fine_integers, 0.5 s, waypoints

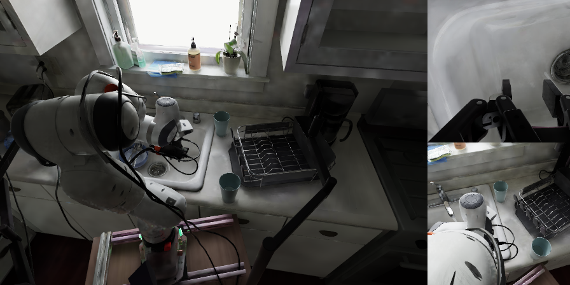R 333 -81 270, 7 2 -100, 46 89 5, 39. Camera -383 -137 1094, 69 -12 -72, -17 -98 0
33303,-8133,26970,7361,29860,497,3856

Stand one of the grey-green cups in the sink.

19840,-22233,33859,9055,29467,1383,3827
